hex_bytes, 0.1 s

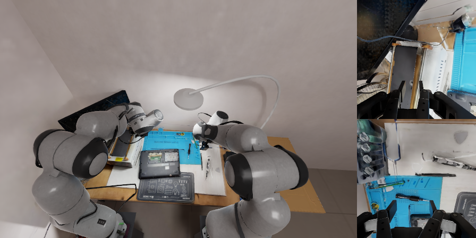R 191 944 567, -18 98 5, -1 5 -100, 66. L -287 916 616, -57 81 14, 82 56 8, 30. Camera 1086, 2 76 65, 100 -3 0

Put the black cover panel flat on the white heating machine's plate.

8008008008008008004057C380D8017DB7CB718A95
